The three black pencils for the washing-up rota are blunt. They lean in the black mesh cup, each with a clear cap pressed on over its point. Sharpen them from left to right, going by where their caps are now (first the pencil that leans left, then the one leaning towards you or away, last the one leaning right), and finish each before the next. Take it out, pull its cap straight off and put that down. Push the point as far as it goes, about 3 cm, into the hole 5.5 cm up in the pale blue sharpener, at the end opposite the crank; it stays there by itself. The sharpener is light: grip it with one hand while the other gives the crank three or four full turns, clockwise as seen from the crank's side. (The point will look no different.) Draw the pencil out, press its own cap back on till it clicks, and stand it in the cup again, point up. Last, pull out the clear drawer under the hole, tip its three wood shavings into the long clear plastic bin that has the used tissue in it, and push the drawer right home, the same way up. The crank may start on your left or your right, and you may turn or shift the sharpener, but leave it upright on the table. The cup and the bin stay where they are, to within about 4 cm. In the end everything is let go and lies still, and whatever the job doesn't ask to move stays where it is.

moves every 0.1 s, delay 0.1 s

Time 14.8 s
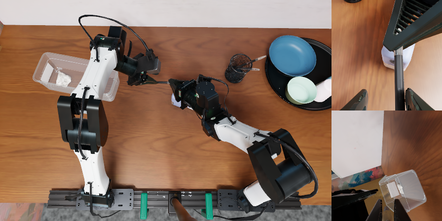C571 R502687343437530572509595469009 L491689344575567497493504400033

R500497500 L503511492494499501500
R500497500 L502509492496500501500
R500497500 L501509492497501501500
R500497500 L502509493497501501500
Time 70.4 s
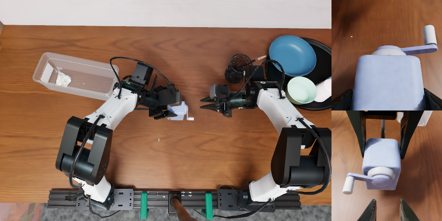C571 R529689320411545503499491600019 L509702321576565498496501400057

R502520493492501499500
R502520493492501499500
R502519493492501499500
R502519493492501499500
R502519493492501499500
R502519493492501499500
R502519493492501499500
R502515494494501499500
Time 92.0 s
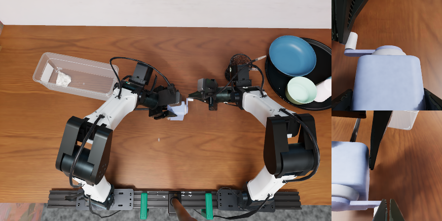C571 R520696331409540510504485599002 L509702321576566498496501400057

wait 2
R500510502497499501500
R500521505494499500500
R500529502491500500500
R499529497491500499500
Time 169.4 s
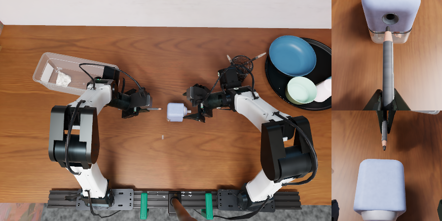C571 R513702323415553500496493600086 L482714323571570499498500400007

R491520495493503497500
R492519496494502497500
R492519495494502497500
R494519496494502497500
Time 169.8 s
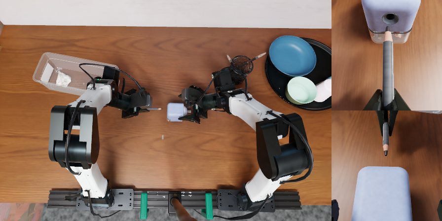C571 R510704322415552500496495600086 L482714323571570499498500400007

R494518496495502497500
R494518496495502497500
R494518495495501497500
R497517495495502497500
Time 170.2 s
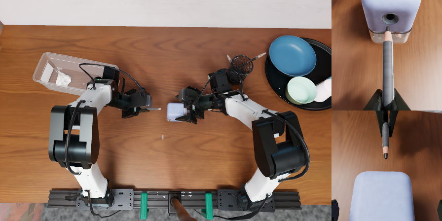C571 R507706322415552499497496600086 L482714323571570499498500400007

R499515496496502497500
R501513497497501497500
R501512497498500497500
R501512497498500497500
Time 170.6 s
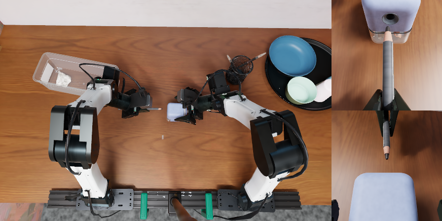C571 R507706322415553499497497600086 L482714323571570499498500400007

R501512497498500497500
R500512497498500497500
R500512497498500497500
R501511497498500497500
R501511497498500497500
R500511497498500497500
R501511497498500497500
R501511497498500497500
R501511497498500497500
R501511497498500497500
R501511497498500497500
R500510497
R500506498
R500504498
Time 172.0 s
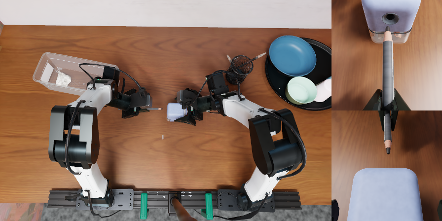C571 R507709322416554498497498600086 L482714323571570499498500400007

R500502499
R500502499
R500502499
R500502499
R500502499
R500502499
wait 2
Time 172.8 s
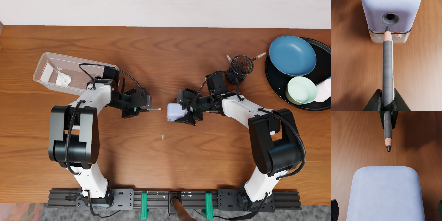C571 R507709322416555498497498600086 L482714323571570499498500400007

R499497504502500500500 L495495500502497500493
R498493509503500501500 L490489501503495500493
R498493509503500501460 L491489499503495500493
R498493509503500501460 L492496497501496500493
R498492509503500501460 L498511492496499500493
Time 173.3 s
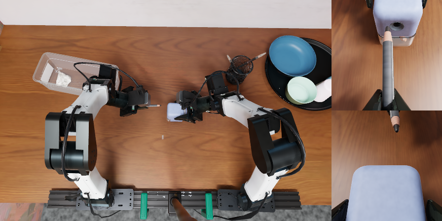C571 R507710322416555498497499600057 L480708325571570505501506400007

R498492509503500501460 L501520489494501500493
R498493508503500501460 L502524488493502500493
R497491509504500502460 L502523488493502500493
R497490510504500502490 L501521489493501500493
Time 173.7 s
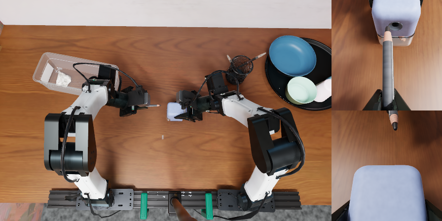C571 R507710322417555498497498600057 L480710324571570504501505400007

R498492508503500501490 L500517490495501500493
R499494506 L500517490495501500493
R499496503502500501490 L500517490495501500493
R500498501501500501490 L500516491495501500493
R501500499500500501490 L500517491495501500493
R501501498 L500516491495501500493
L500516491495501500493
R501501498 L500516491495501500493
L500516491495501500493
L500517491495501500493
R501501498 L500514492496501500493
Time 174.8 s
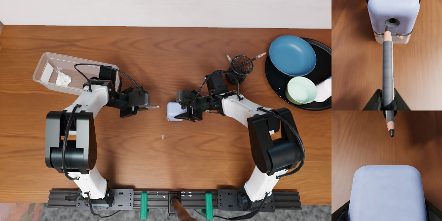C571 R507709322416555498497498600057 L480712323571570502501502400007

R501501498 L501508495
L501504497
L501504497
L501504497
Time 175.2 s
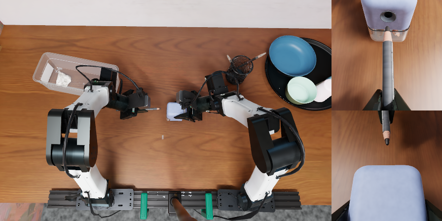C571 R507709322416554498496498600057 L480713322571570501501501400007

L501504497
L501504497
L501503498
L500503499
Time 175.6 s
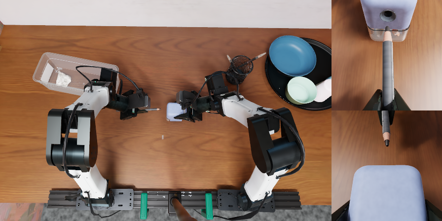C571 R507709322416554498496498600057 L480714322571570501501500400007

L500502499
hold
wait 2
L503504500499500503493
L505507501498499505493
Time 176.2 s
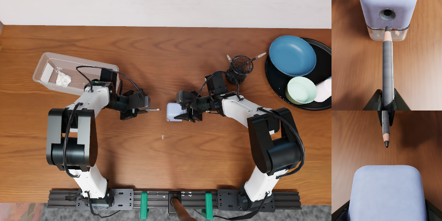C571 R507709322416554498496498600057 L481714322571570501500501400007

L508506501498499505493
L508504501498498504493
L507503501498498503493
L507502500498498502493
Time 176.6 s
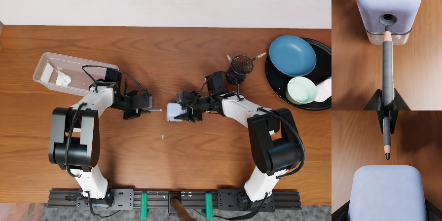C571 R507709321416554498496498600057 L484715322569572500499501400007

L507502500498498502493
L508501499498499502493
L506501499498499502493
L503501500
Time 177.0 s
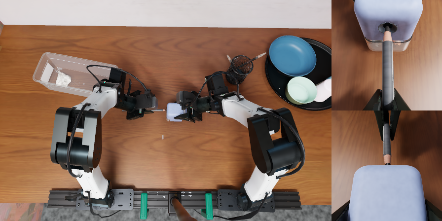C571 R507709321416554498496498600057 L486716322569573499498500400007

L500500502499498502493
L499500502
L499500502501500501493
hold
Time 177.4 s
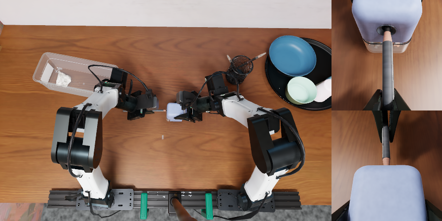C571 R507709321416554498496498600057 L486716322568573499499499400007

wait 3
L503500502500499501493
L507500503499498502493
L510500501
L511500501
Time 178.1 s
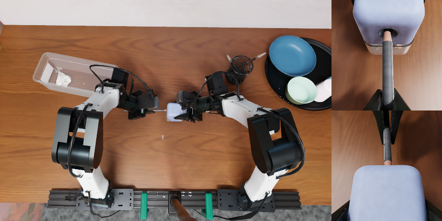C571 R507709321416554498496498600057 L488716322568574499498500400007

L512498501498498499493
L516495500498499497493
R498500501499501499490 L517494499498499496493
R496500501 L518493499498499495493
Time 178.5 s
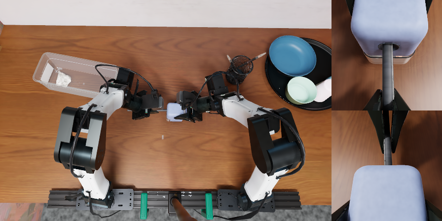C571 R507709321416554498497498600057 L492716322567574499498501400007

R493500501 L520491499498499494493
R491500500 L523489498498500493493
R490500499 L523489497497500493493
R489500498 L522489496498501493493
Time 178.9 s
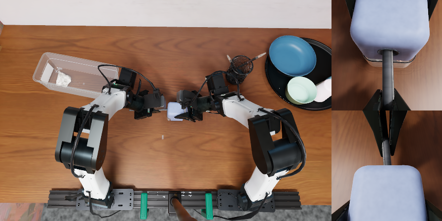C571 R507709323417556500499498600057 L492717323567574501502500400007

R487500497 L521489495498502493493
R490501497 L520492495499503495493
R493501497 L518494495499503498493
R496501497 L518496495499502499493
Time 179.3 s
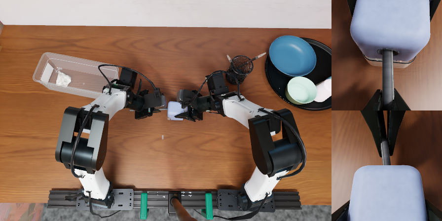C571 R507709323417556501500498600057 L494717323567575501502500400007

R496501498499498501490 L513495496
R496501498 L511495496
R493501498 L510495496499502498493
R490500497500497502490 L510495496500503498493
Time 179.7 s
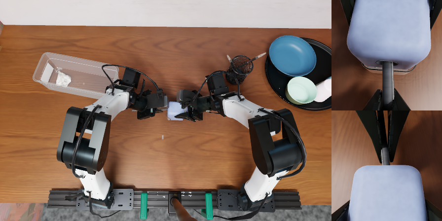C571 R507710323417556501500498600057 L495717323566575501502500400007

R490500497500497502490 L510495497500503498493
R490500497500497502490 L510495497500503498493
R491500497500497502490 L510495497500503498493
R491500497500497502490 L510495497500503498493
R491500497500497502490 L509495497500503498493
R490500497500497502490 L509495497500503498493
R491500497500497502490 L509495497
R491500497500497502490 L509495497
R491500497500497502490 L508495497
R491500497500497502490 L508495497
R490500497500497502490 L508495497
R490500497500497502490 L508495497
R491500497500497502490 L508495497
R491500497500497502490 L508495497
R491500497500497502490 L507495497
R490500497500497502490 L507495497
R496495503501497503490 L503493503500501496493
R501490509502498504490 L499491509501501495493
R500490509502497504528 L500491510501501495540
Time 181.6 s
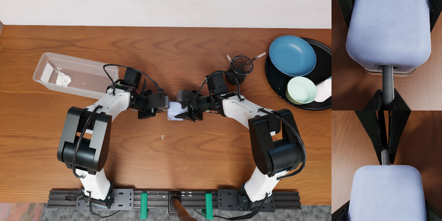C571 R508709322417556500499498600057 L495717323566575500500500400007

R497490509502497504528 L500491509502500496540
R496490510503498505523 L497492509502498497540
R495487513504498506500 L495496508501498499539
R494486513504498506500 L494496508501498500530
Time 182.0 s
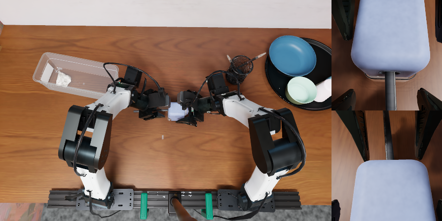C571 R509711321418558498498501600084 L497715323569572499498500400073

R494485512504498506500 L493497508502497501511
R494485513504498506500 L493498508502497501500
R494485513504498506500 L493498507501497501500
R494485513504498506500 L493498507501497501500
R493484513504499506500 L493498507501497501500
R493484513504499506500 L493498507501497501500
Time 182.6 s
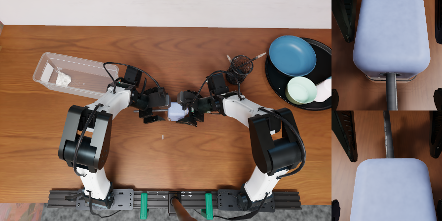C571 R509711322418558498498500600084 L497715324569572499498501400083

R503475509505499506500 L493498507501497501500
R512463509506498506500 L493498507
R519451509509498507500 L494498506
R511448513513497509500 L495498506
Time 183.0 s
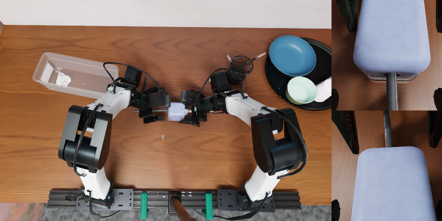C571 R514709321419559497500505600084 L497715324569572499498501400083

R512446512514497510487 L495499505
R517449507510497511487 L495499505
R518452506510498511494 L495499505
R519448509512498513476 L505496505501499499500
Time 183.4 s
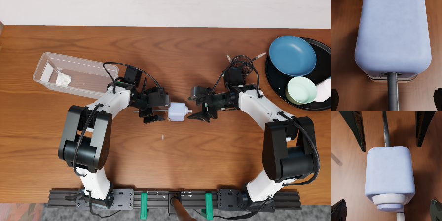C571 R522699322417556500501503600072 L497715324569572499498501400083

R520446507512498514476 L515493504500500497500
R516450508512499514489 L518492504500501496500
R512473506510498511476 L523491501500502495500
R508493502506498509476 L523493500499502494500
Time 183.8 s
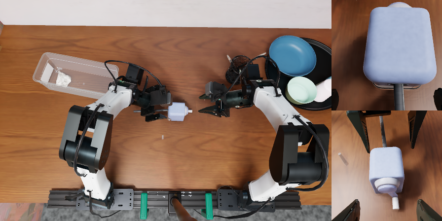C571 R529692322413550502503501600036 L501712326571570500497503400083

R507505501503498508488 L522494499498502494500
R503505501501498507483 L523494499498502494500
R499501499501498506484 L523494499498503494500
R497494500502499506494 L522494498498503494500
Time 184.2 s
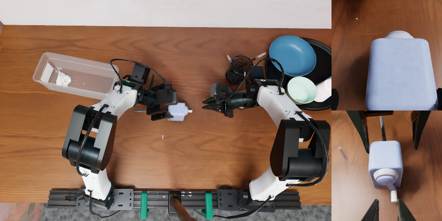C571 R532695322413549501501500600008 L507710325575567498495503400083

R497492501502500506500 L516495500498502496500
R498492500501500507500 L511496501498501497500
R497493500501500506500 L506500499
R496493500501499505500 L502505495498500500500
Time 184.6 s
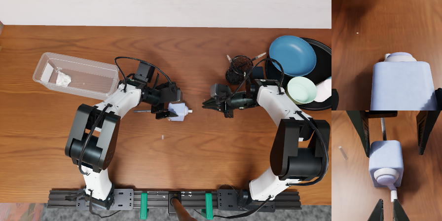C571 R532694322412548501501499600008 L511708326577564497494503400083

R495494500501499505500 L501509493
R494495501502499504500 L500511492498501501500
R494495501502499504500 L498513489497501502500
R494496500502499504500 L498514488496501502500
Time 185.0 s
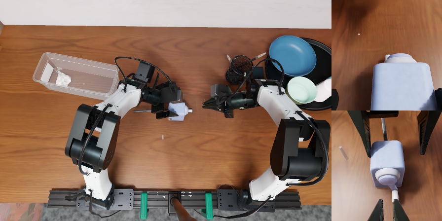C571 R532694321412548501501499600008 L511708326577564498494503400083

R495496501502499504500 L498514489496501502500
R495496500501499504500 L498513490497501502500
R495495501501499504500 L498512490497501502500
R495495501501499504500 L498512490497501502500
R495495501501499504500 L499512491497501502500
R495495501501499504500 L499512491497501502500
R495495501501499504500 L499512491497501502500
R495495501501499504500 L499512491497501502500
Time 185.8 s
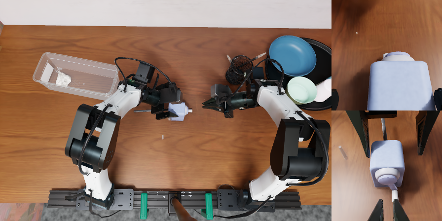C571 R532695322412548501501499600008 L510709326577564497494503400083

R496496501501499503500 L499512491497501502500
R497497501 L499510492
R497497501 L499506495
R498498501 L499503498
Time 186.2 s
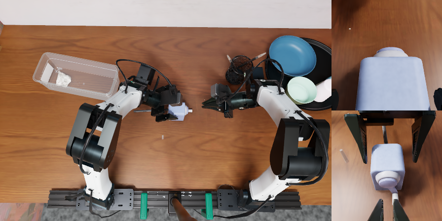C571 R531694321411546501501499600008 L510711324576565495493500400083

R498498501 L499502499
R498498501 L499502499
R498498501 L499502499
R499498501 L499502499
R499498501 L499502499
R499498501
R499498501
R499498501
R499499501
R499499501
R499499501
R499499501
R499499501
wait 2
